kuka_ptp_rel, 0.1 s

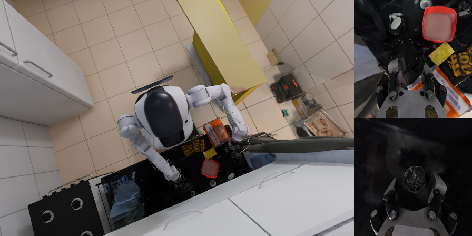R joints -62 -86 63 -67 -78 9 55, 509 -90 25, 48 14 -87, 27 -96 0, 79. L joints 90 -43 -98 -102 37 -32 -53, 437 360 222, 56 -39 -73, -57 -82 0, 35. Camera 273 -22 1631, -18 8 -98, 39 92 0

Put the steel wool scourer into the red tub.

R: GRIP(36.3)
L: GRIP(36.0)
